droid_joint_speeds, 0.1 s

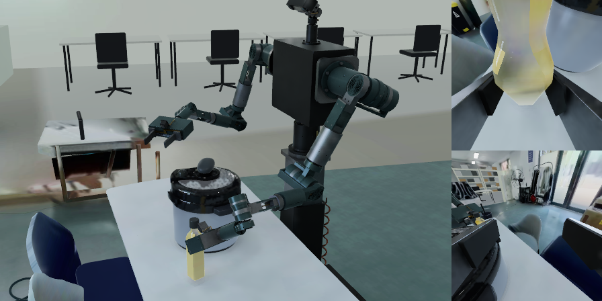R joints -81 73 75 -108 58 41 -35, 567 -109 339, 68 70 -22, 71 -70 0, 78. L joints -114 -98 64 -80 -39 99 86, 547 329 145, 26 -78 -57, -95 -32 1, 43. Camera 939 1680 966, -32 -88 -34, -94 34 0

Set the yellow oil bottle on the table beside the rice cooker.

[0.00, 0.00, 0.00, 0.00, 0.00, 0.00, 0.00, 0.03, 0.02, -0.02, 0.05, -0.08, -0.02, 0.00, -0.06, 1.00]
